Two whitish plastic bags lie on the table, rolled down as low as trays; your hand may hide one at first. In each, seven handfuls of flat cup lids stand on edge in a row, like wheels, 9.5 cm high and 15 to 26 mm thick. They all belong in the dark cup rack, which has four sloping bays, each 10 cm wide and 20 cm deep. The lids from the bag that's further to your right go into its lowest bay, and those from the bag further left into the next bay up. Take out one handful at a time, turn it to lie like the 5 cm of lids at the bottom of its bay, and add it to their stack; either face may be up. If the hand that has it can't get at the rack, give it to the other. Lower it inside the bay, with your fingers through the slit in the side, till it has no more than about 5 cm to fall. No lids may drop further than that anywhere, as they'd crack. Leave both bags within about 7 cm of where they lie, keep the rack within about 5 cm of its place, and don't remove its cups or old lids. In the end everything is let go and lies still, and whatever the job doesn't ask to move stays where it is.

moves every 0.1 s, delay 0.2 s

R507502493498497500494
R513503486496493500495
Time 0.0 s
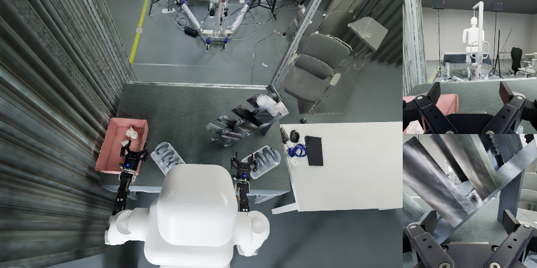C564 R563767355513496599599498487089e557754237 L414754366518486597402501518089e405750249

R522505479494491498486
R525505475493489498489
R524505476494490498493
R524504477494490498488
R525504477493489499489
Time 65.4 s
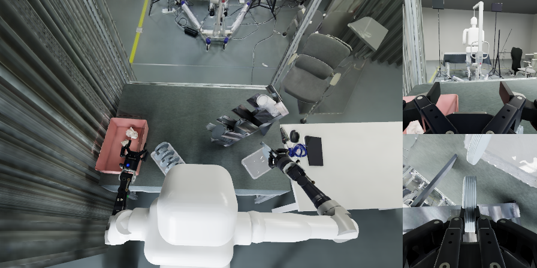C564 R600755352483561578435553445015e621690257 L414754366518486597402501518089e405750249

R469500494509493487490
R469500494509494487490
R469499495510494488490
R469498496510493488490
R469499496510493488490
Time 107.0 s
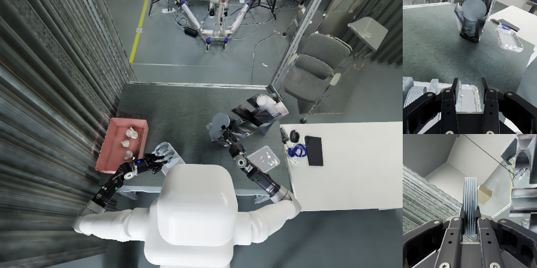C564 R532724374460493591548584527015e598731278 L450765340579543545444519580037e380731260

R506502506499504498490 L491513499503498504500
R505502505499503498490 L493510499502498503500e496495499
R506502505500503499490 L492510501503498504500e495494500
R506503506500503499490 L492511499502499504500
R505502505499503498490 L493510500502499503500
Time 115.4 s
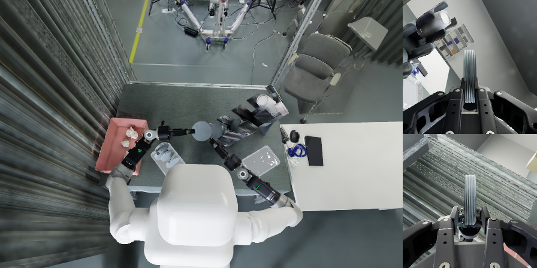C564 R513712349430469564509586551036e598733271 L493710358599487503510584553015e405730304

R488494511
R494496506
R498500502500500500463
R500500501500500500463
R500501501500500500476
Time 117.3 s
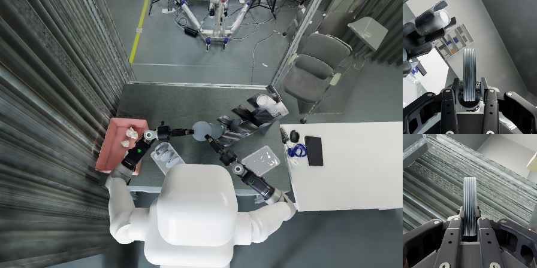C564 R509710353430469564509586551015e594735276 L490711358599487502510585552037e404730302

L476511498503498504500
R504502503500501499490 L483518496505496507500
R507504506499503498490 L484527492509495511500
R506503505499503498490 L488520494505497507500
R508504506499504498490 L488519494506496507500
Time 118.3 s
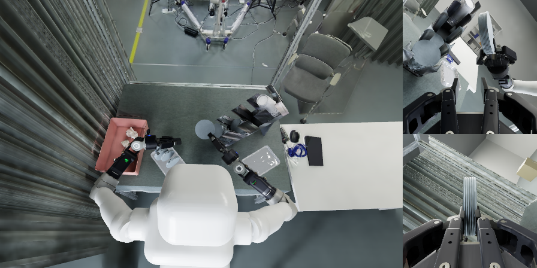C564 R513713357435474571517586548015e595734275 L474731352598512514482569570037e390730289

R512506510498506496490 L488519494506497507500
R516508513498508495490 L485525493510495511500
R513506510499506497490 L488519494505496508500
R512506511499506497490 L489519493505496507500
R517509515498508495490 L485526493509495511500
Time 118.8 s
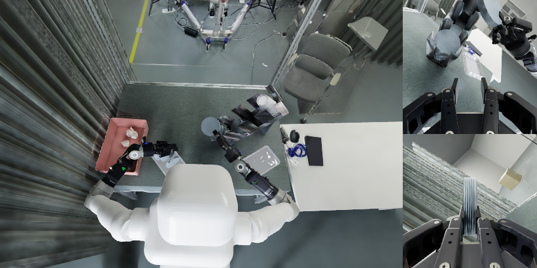C564 R520717363442481579528587541015e597733275 L468743348594525522467556576037e386731281

R513506510499506496490 L488520493505497508500
R513505510499506496490e498502499 L488518494506497508500
R516508514498508495490 L485525493509495511500
R511507510499506497490 L489520493505496507500
R512506511499506497490 L488520493505497508500
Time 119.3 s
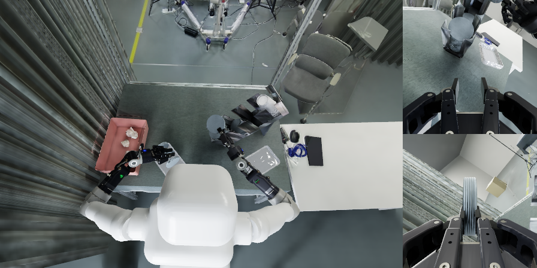C564 R527720369451488587540585534015e597733275 L462755345587536534453537580037e383731273

R516508515498508495490 L484525493509495511500
R511505511499506497490 L489519493506496507500
R510504509499506497490 L490518493504497507500e494495490
R512506511499507496490 L487519495507496509500e494495490
R512505511499506497490 L489521492506497508500
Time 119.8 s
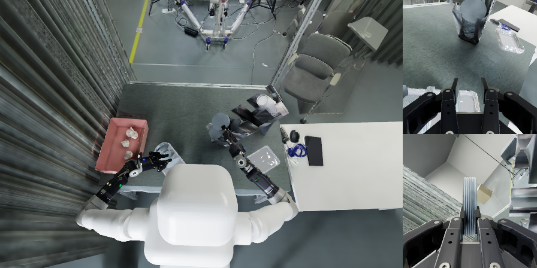C564 R532724374461494592548584526015e596734276 L456765343578543545443520580037e381731265

R507503507499503499490 L494512495502498504500
R506502506500503499490 L495509496502499504496
R506503506500503498490 L494510497503499505500
R506502506499503498490 L494510496503498504500
R505502505499503498490 L495508497502498503500
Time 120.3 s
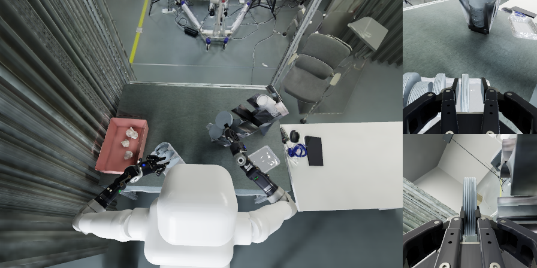C564 R536726378467497594553582521015e595734277 L453773340572547551439508579035e380731261

R504502504 L496507497501499502500
R504502504500502499490 L497506499502499502500
R504501503 L496507499502499503500
R504501503500502499490 L497506498502499503500
R504501503 L497505498
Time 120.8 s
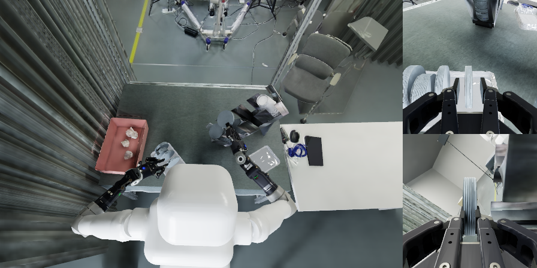C564 R538727380470498595555582518015e595734278 L451776339569549554437501578034e380731259

R502501502 L499503498
R501500501
hold
hold
R504504501501501499490 L501505501
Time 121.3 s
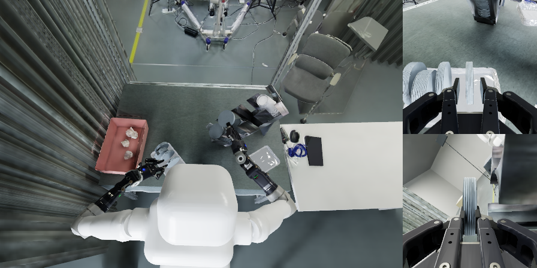C564 R539728380471499596556581518015e595734278 L450778339567549555437500577034e380731258

R508508502 L502509502
R514518502500502500490 L505515504
R519524503 L506520506
R522529504 L506518506
R523530506 L505514505
R519526505 L504510504
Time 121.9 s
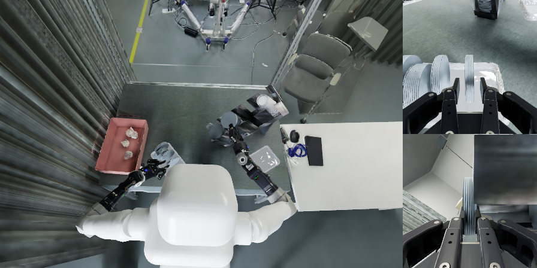C564 R545736382473497596556581518015e595735276 L452786340567549555437500577034e384735259

R519525505 L503506503
R520528506 L501503502
R515522504 L501501502
R507512502 L501500501500500500466
R505508501e495505499 L501499501501500500466
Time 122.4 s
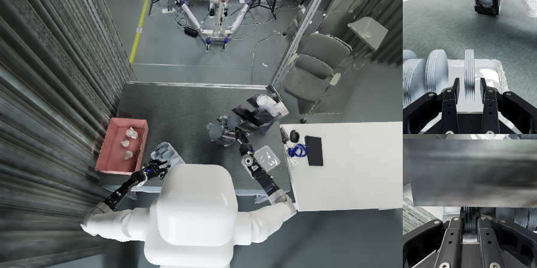C564 R555749385474498596556581517015e594735275 L453790341567549555436500577034e386737261

R503505501500500500514e496504499 L500500501501500500479
R501503500500501500514 L500500501500500500490
R500501500500500500511 L500500500500500500490
L500499500500500500490
hold
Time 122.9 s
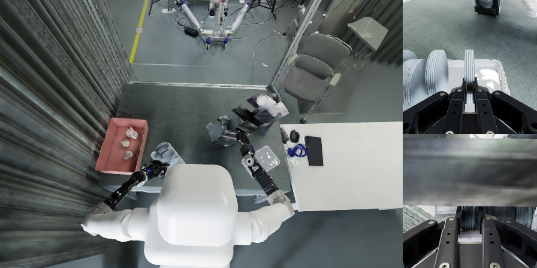C564 R556750385474497596556581517027e593736275 L453790341567549556437500577011e386737261

hold
hold
R501500497
R502500494
R505501487 L500495500
R507501483 L500490501
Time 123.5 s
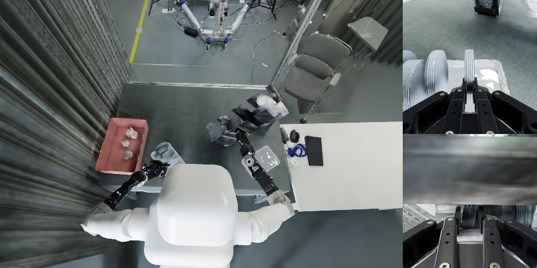C564 R556751384473498596556581518028e594736273 L453789341567549555437500577011e386737261

R507501483 L499477501
R506500484 L499467501
R506500485 L499465501
R502498484501499501500 L503467503498501497490
R498494483501498502500 L507467505495503493490
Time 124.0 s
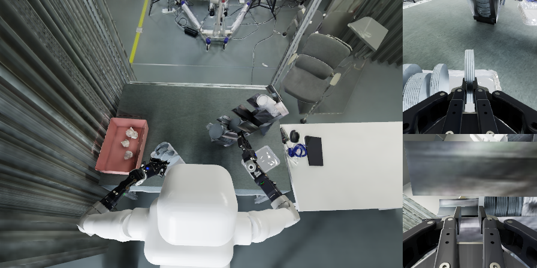C564 R558751376473498596556581518028e598734267 L454777341568549555437500577011e383734261

R497494485500497501500 L509467508496503493490
R488488486501495502500 L512468510494504491490
R479481486502492504500 L517467511491505488490
R476479486503491505500 L518466513491505488490
R477479486503491505500 L519466512491505487490
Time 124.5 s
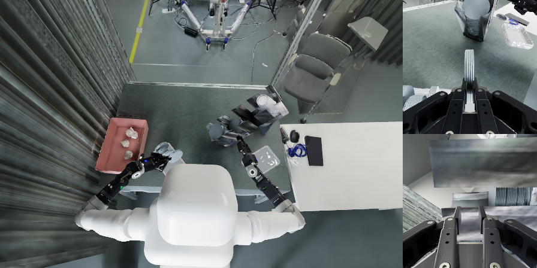C564 R553745368465494594550583524028e601732263 L460761344579544543444522580011e382731268

R475480485502491505500 L520467512491505487490
R475480485502491504500e499501496 L520468512491506487490
R475480486502491505500 L521468511491506487490
R476478486502491505500 L521468511491505487490
R475478486502491505500 L521468511491505487490
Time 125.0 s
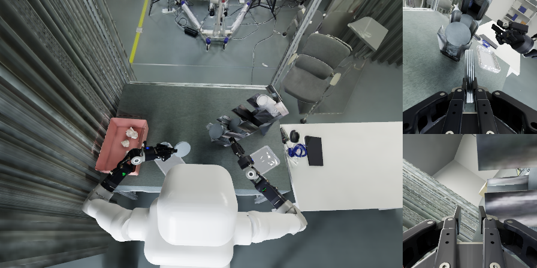C564 R540735361451486586538585535028e602732262 L470744348591530527461549578011e387732280

R475478486503491505500 L521469511490505487490
R475478486503491505505 L521469511490505487490
R475478486503491505505 L522469510491506486490
R474478486503491505500 L522469510491506486490
R474478486502490505500 L523469510490505487490
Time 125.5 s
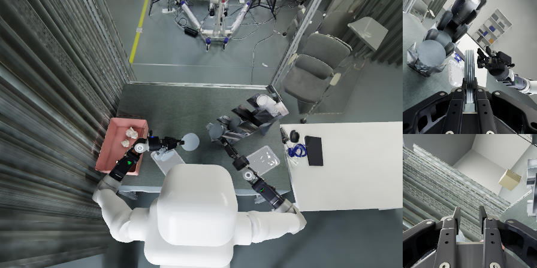C564 R527724354439478576524586545032e601733263 L481727353598511514483571568011e395732292

R480482489502492504500 L519474508492504490490
R487487493502495503500e494506502 L514481506494504492490
R490492495501497503500 L511486505495503494490
R493493496501498502500 L509489504497502495490
R496496497 L505493502498501497490
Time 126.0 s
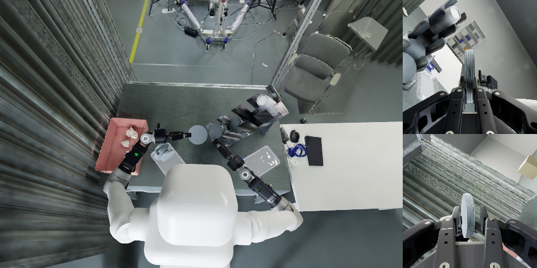C564 R518716349432471568513586550032e598734266 L489716357600495506501582558011e403733299

R496496498500499501500 L504495501498501498490
R495496497500498501500 L505494502498501498490
R495496497 L505494502498501497490
R496496498501499501500 L505494502498501497490
R496496498 L505494502
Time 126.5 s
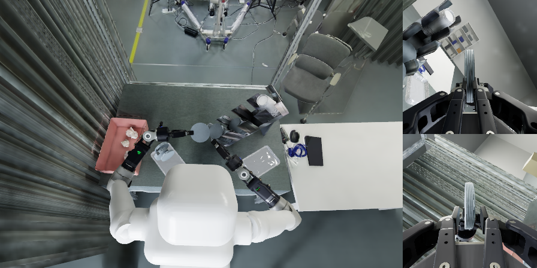C564 R516714348431470566511586550032e597735266 L491712357599490504506584554011e406733302

R496497498500498501500 L504494502499501498490
R498498498 L503496501
R499498499 L502498501
L500499500
hold
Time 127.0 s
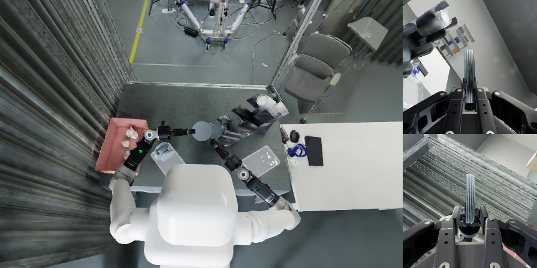C564 R515713347430469564509586551032e597736267 L493710358599487503509584553011e408733303

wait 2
R497498504
R493497507
R488494511
R485492514
R488493511
R493497506
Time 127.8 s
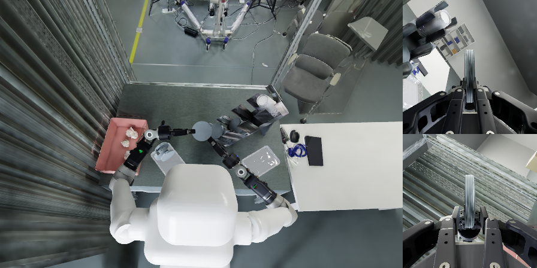C564 R511711352430469564509586551032e594737271 L493710358599487503509584553011e408733303

R497500502500500500467
R499500501500500500467
R500500500500500500480
R500500500501500500489
R500500500500500500489
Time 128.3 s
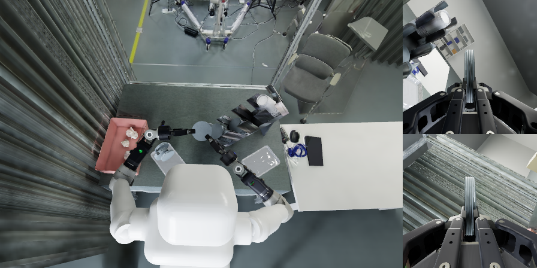C564 R509710353430469564508586551011e592738274 L493710358599487503509584553011e408733303

R500500500500500500489
L500500500499500500524
L500500500499500500523
L501500500500500500518
L501500500500500500505
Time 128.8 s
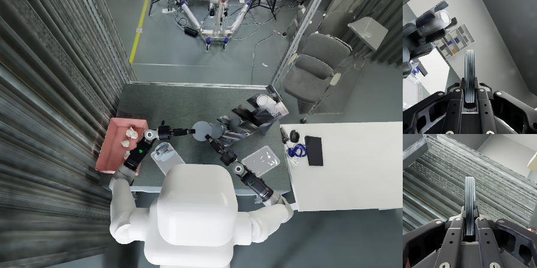C564 R509710353430469564508586551011e592738274 L493710358599487503509585552029e408733303

hold
hold
hold
L492501500
L484502500
L474509498502499502500
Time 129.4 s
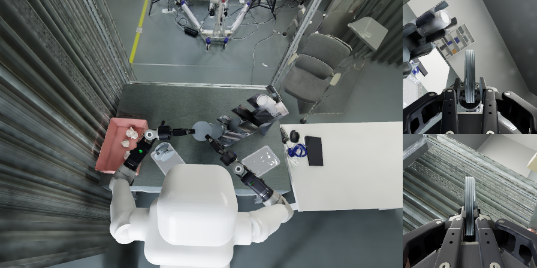C564 R509710353430469564508586551011e592738274 L493710358599487502510585552033e407733302

L468515495503498505500
L474513496502498505500
R503502503500502499490 L480518493504498508500
R506503505499503498490 L482526488507497511500
R506503505499503498490 L484522490506497509500
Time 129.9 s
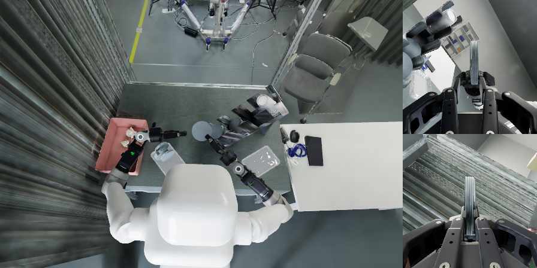C564 R509710353430469564509585551011e592738274 L481716356600495504502582557033e399732297

R508504506499504498490 L484522490506497509500
R511506508499505497490 L482526488507497512500
R509505507499504497490 L484522490505498510500
R512506510498506497490 L484521492506497510500
R516508513498508496490 L481526492507496512500
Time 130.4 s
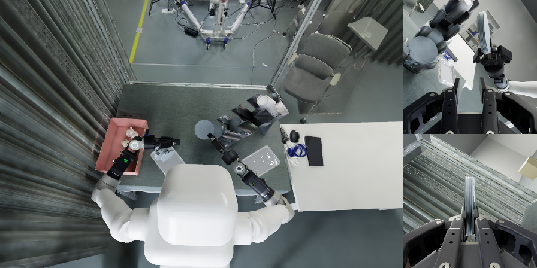C564 R513712356433473569515586548011e593737273 L472729350599512510484573566033e391731289

R513507510499506496490 L484521492505498509500
R513507510498506496490 L483521494505498509506
R516509513498508495490 L479526496507496512506
R513506510499506496490 L483521497505497509500
R513507510498506497490 L483520498506498509500
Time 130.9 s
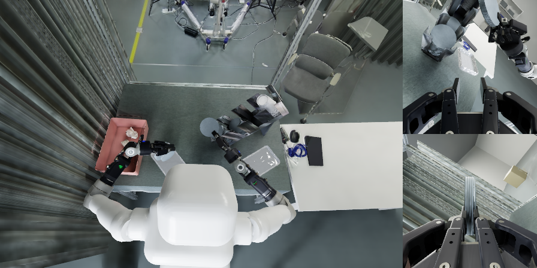C564 R519716362441480578527586543011e594736273 L464742347594530518467559573038e385729282

R516508514498508496490 L478525499508497512500
R512507511499506496490 L482520499505497509500
R512506510499506496490 L482520500505497509500
R516507513498508495490 L478525502507497512500
R513505511498507496490 L482520500505498509500
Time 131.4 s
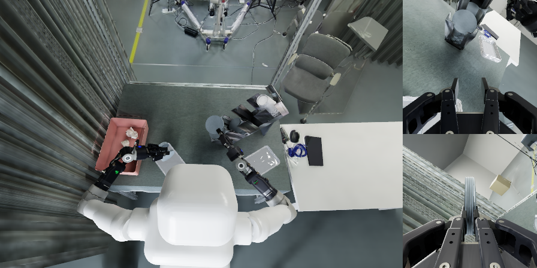C564 R525720367449486585536586536011e594736273 L455753347586543527454543578038e381728276

R513505511499506497490e497503500 L482519502505497509500
R515507513499507496490e496503501 L477524504507496512500
R511507510498506497490 L481520503505497509500
R511506510498506497490 L481520503505498509505
R513506512499507496490 L479521505506497511505e494494497
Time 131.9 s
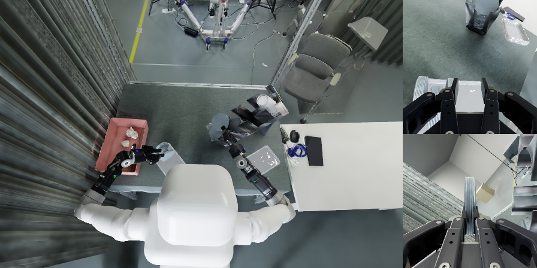C564 R531724373458492591546584528011e594736274 L445764349576554537444525579038e379728272

R512505511499506496490 L481520503505497509500e493492497
R506502506499503498490 L489512501502499505500
R505501505500503499490 L491510501501499504500
R506503506500504499490 L490511502503499506500
R506503506499503498490 L490511502503499505500
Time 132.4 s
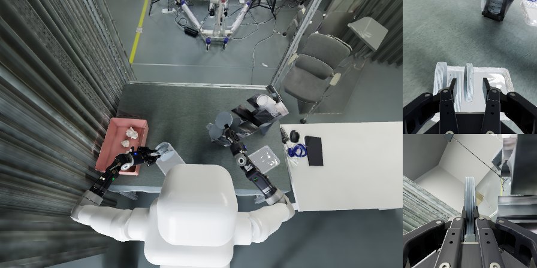C564 R536726377466496594552582522011e593736275 L438772351567560544439510579043e378726270

R505502505499502498490 L492509501501499503500e496494501
R504501504 L494507501501499503500e495492502
R504501503500502499490 L493505502502499504500
R503501503 L494505501501499503500
R503501503500502499490 L495505501501499502500
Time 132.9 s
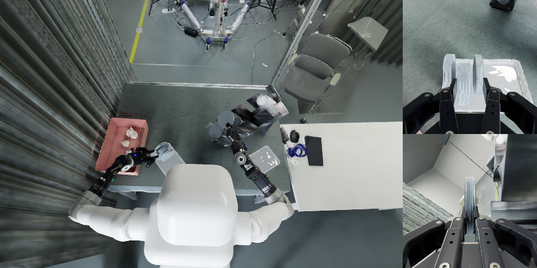C564 R538727379470498595555581519011e592737276 L434776352562562548437503578043e377725270

R503501503 L494506500501499503500
R502501502500501499490 L496505500
L498503499
Le497495502
Le497495502
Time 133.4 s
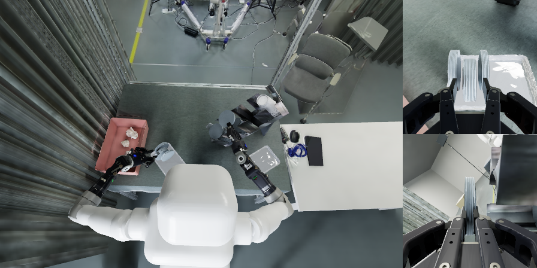C564 R539728380471499596556581518011e592737276 L433778353559563550436499577043e377725270

hold
hold
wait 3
R503502499 L502506501
R506505497500501500490 L503512503
R511514500 L506520504
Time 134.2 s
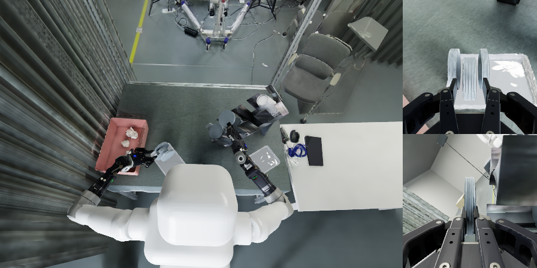C564 R539728380471498596556581518011e592737276 L432779353559564550436499577043e377725271

R515519503 L507524504
R520525506 L506518502
R522528506 L504509502
R517521504 L503504501e499497505
R516521504 L502502500500501500460e497495505
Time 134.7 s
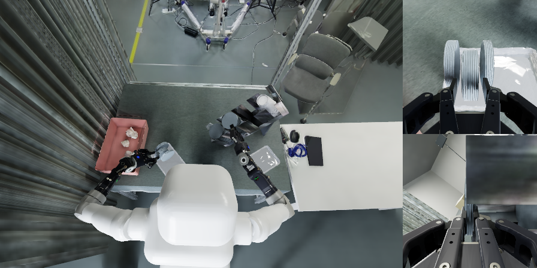C564 R547738382472498596556581518011e593737274 L434788355559564550436499577043e381729273

R519525506 L499500500500500501460
R515520504 L499499501500500500470
R506511501 L500500500500500500478
R501504500500500501514 L500500500500500500479
R500502500500500500513 L500500500500500500479
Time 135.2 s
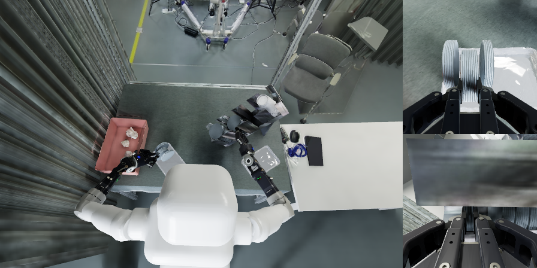C564 R554747384473498596557581517011e593737273 L435788355559564549436499577023e380728274

R500501500500500500510
hold
hold
hold
hold
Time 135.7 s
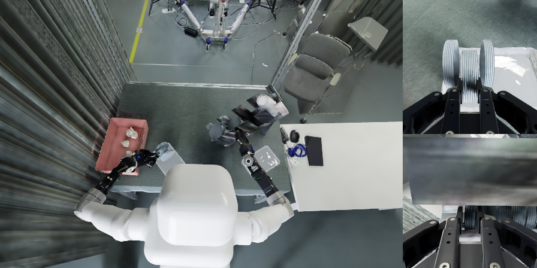C564 R554747384473498596557581517023e593737273 L435788355559564549436499577023e380727274

R501500497 L500493500
R502500494 L500487500
R503500490 L500475501
R506500487 L499467501
R506501486 L499463502
R505501491 L499476502e491485501
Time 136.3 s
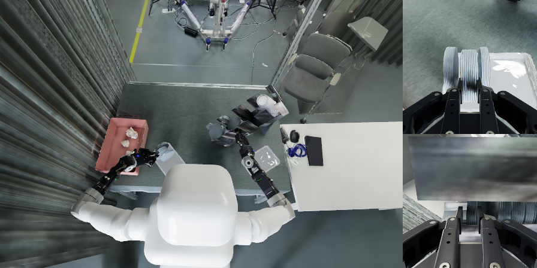C564 R554747380473498596556581518023e594737270 L435779354559564549437500577023e377724274

R504500491 L502476502500501497490e493486503
R505499488 L506470501497501495490
R506500485e505499485 L508464503497501495490
R505500490e502500489 L505476503499501497490
R498497488500498501500 L509478503498502494490
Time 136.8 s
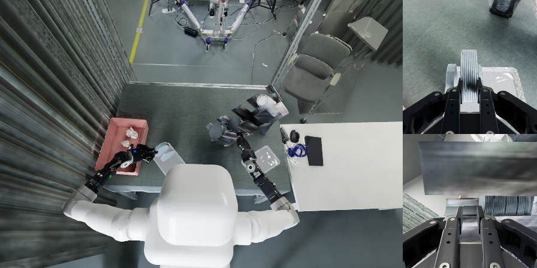C564 R556747374473498596556581517023e597736265 L437764354564562546437507578023e374718275

R493491484501496502500 L516473502494503489490
R494492486501496502500 L514475505495503490490
R487488487502494503505 L517473505494503489490
R478481486502491504505 L523467505492503486490
R474479485502490505506 L526464505492504484490
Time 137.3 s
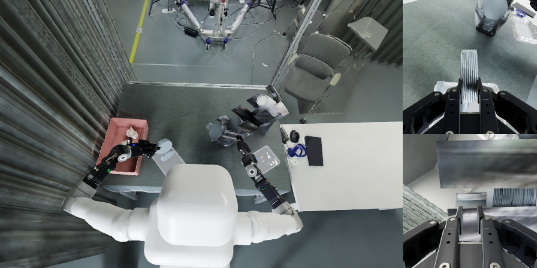C564 R552743368467495594552582523024e599735261 L444752355575555536443525579023e375716280

R474479485503490505500 L526466504491505484490
R474480485503490505506 L527467504491505484490
R474479485502490505500 L528467505491504484490
R473479485502490505505 L529469504491504485490
R473478486503490505500e496504501 L530471503491504485490
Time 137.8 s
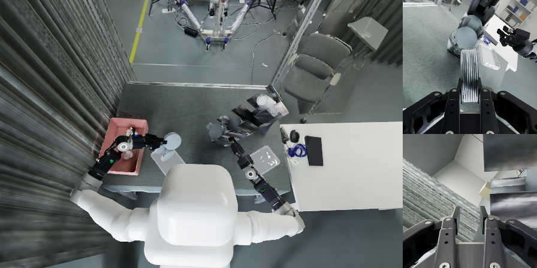C564 R539733360451487586538585535033e599734260 L457733356591536522461553575023e380718288

R475479487503490505505e494505501 L532476503491504485490
R477479488503491506500 L533481503492504486490
R484485491502494504500 L525488502495503490490
R483486491501494504500 L525488501494503490490
R479484489502492504500 L529485502492504488490
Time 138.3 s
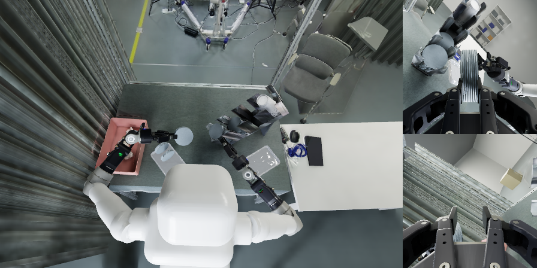C564 R527723354440478577525586544039e598736261 L472722357598515512481571568023e388722296

R483486491502494503500 L526487501494503490490
R487489493501495503506 L522488501495502491490
R488490493501495503506 L520488501495502491490
R490491494501496502500 L519490501496503493490
R492493495501497501500 L515492501497502494490
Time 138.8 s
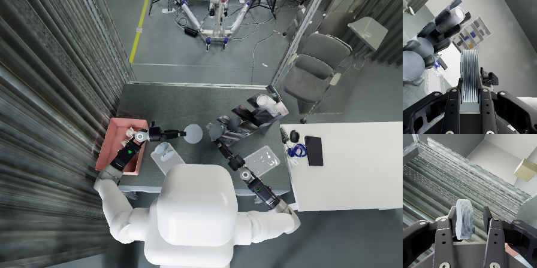C564 R520717350433472569515586549044e596737263 L484715358600499506498581559023e396726301

R493494497501498501500 L512493500497501495490
R494495497501498501500 L510495500497501496490
R495496497 L509496500498501497490
R495496497500498501500 L508496500498501497490
R495497498 L507496500498501497490
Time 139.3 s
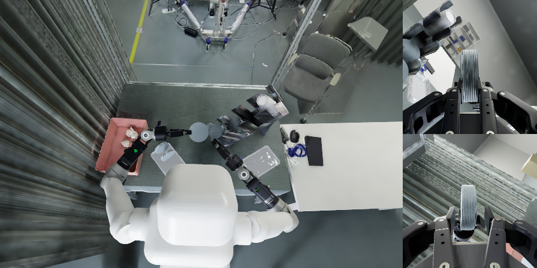C564 R517714348431470566512586550044e595737264 L489712358600491504505583555023e401728303

R496497498500498501500 L506496501499501497490
R496496498 L506496501499501497490
R497497498 L505497500
R498498499 L503498500
hold
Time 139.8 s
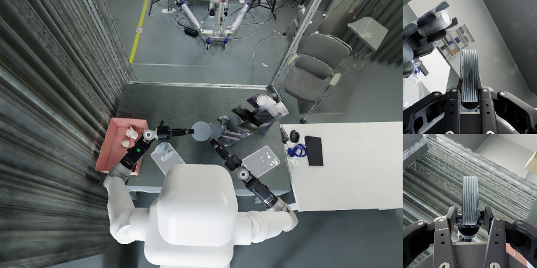C564 R515713348430469565509586551044e595738265 L492711358599487503509584553023e404729304

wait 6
R497499503
R493497506
R488495511
R485493514
R489494510
